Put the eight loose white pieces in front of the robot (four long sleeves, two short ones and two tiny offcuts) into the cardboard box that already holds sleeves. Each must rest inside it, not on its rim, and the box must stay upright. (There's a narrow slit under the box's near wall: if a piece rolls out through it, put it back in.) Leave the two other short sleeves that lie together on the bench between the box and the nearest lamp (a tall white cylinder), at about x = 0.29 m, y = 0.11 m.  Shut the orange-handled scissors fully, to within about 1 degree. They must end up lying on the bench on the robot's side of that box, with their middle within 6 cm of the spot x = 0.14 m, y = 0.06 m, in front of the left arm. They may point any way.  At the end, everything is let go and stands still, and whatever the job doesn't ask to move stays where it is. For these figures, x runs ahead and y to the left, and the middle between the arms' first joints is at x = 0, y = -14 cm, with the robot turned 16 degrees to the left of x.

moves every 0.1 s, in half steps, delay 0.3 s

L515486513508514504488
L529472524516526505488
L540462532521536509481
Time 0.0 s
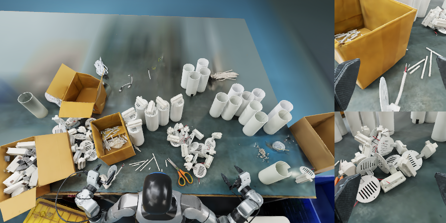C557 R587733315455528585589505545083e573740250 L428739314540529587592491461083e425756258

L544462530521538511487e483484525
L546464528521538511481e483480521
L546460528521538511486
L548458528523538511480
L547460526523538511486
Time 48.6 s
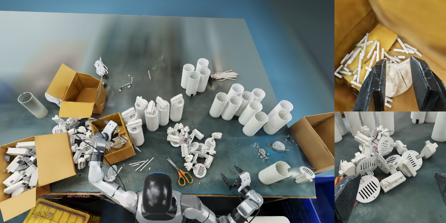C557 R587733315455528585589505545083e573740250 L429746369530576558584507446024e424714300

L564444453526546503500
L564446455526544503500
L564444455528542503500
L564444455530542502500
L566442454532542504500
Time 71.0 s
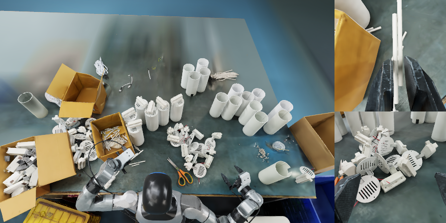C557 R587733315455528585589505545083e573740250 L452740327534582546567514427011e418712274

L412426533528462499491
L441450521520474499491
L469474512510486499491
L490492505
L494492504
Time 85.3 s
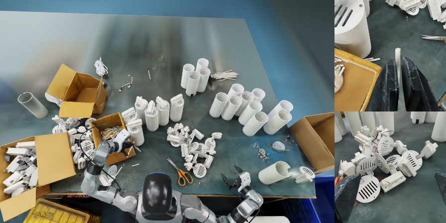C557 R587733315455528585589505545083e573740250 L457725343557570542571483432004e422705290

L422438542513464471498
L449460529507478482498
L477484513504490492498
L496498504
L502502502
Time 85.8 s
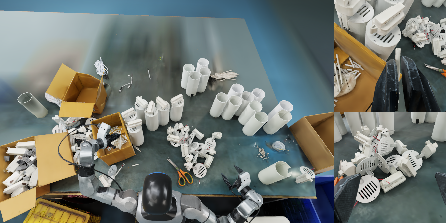C557 R587733315455528585589505545083e573740250 L442711350558552562581470450004e422705288

L504502502
L504502502
L504502500
L504502500
L504502500
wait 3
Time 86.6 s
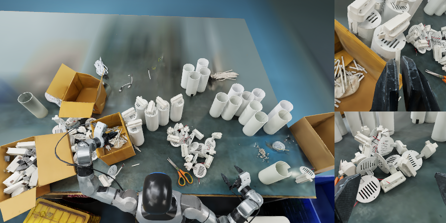C557 R587733315455528585589505545083e573740250 L440710351557550565582470452004e422705288

hold
L496508508496498504498e504498508
L484524531493492510498e511494521
L463550562487482523498e520494543
L440578585484472535498e529498561
L427610596478468547498e538508576
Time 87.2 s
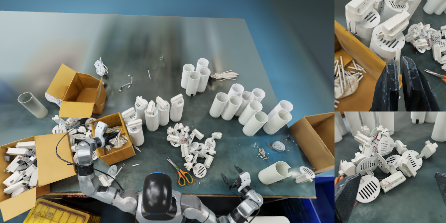C557 R587733315455528585589505545083e573740250 L441711352557552564582470452004e423705290

L417628593477470557498e546522584
L410646577473472563498e552540583
L409650555472478568498e554554577
L415640531471486566498e551560563
L427618514475492559498e547558548
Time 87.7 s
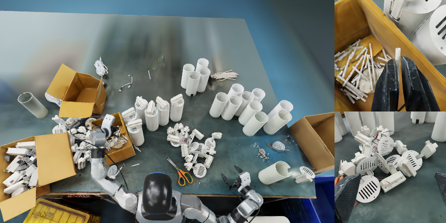C557 R587733315455528585589505545083e573740250 L432734370528577557594490468004e431707305

L436588499481496549498e536548530
L446548495488496535498e519530515
L466514496495498520498e508512506
L476494499501498512498
L486490501500500508498
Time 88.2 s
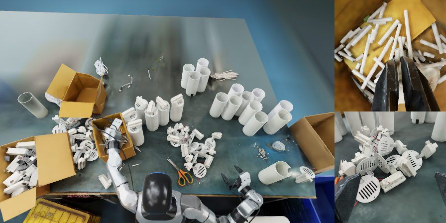C557 R587733315455528585589505545083e573740250 L423764376492592539593521470004e442720319

L482488499500498508498
L482488497500498506498
L486488499502500506498
L486490499502498506498
L492492500
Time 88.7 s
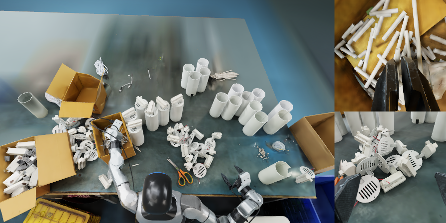C557 R587733315455528585589505545083e573740250 L421766375488592538592525470004e444722320

L496494500
L496494500
hold
hold
hold
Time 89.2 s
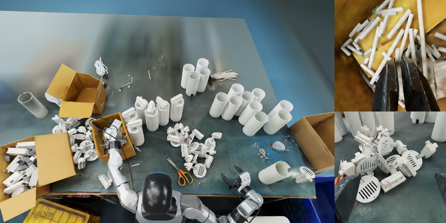C557 R587733315455528585589505545083e573740250 L420765375486591538592527470004e442722319

hold
L500500500500500500524
L500500500500500500524
L500500500500500500516
hold
hold
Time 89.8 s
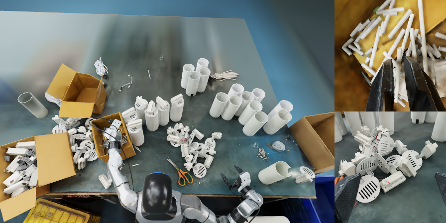C557 R587733315455528585589505545083e573740250 L420765375485591538592527471017e442721319

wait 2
L510470493503510488500
L519440487509520478500
L537424472513532471500
L556428463512538469500
L572432452512542469500
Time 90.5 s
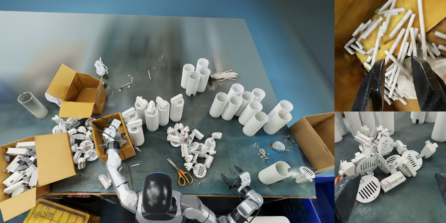C557 R587733315455528585589505545083e573740250 L419761374488591540592525470026e440720317

L579436446513544471500
L587436441515546477500
L593432441517548481500
L601430445517548487500
L603428446520548491500
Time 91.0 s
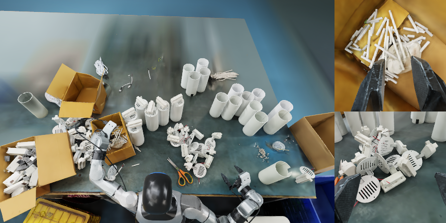C557 R587733315455528585589505545083e573740250 L424745364515586549586513451026e425712301

L602430453522544497500
L600432455522544499500
L594434461524540503500
L592436465524540505500
L589438471526536507500
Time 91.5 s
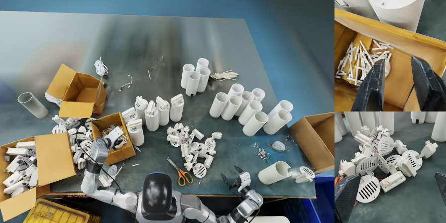C557 R587733315455528585589505545083e573740250 L441731353536577553568517429026e421710290

L583438476528534507500
L585440479528534509500
L585440481528534509500
L585440479530532506500
L583442478530532504500
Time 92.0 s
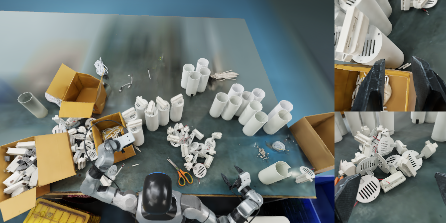C557 R587733315455528585589505545083e573740250 L459717347546568557545537419026e422707290

L555462483520522501500
L528482491508512500500
L510496495
L506496498
L506498498
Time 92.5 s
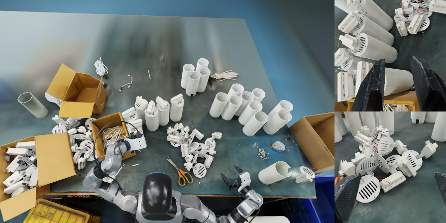C557 R587733315455528585589505545083e573740250 L473706344554559559526555421026e425703294

L506498498
L504500500
hold
hold
hold
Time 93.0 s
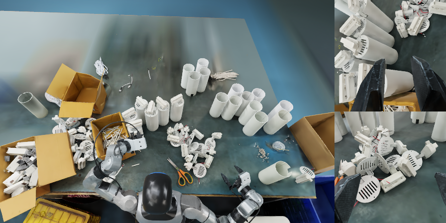C557 R587733315455528585589505545083e573740250 L474705343555559559526556421026e425703294

hold
L502514504494500502500e502500504
L505548512482496509500e509498516
L507598522467492522500e518498531
L501648522452488535500e526500545
L489684511442486547500e535504554
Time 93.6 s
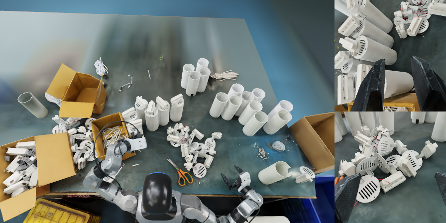C557 R587733315455528585589505545083e573740250 L475706344555560558525554420026e426703295

L470702492437484557500e539508558
L450702471439484565500e545514558
L431686454446486571500e547518554
L421658442452490571500e545522548
L417622442461494564500e538522538
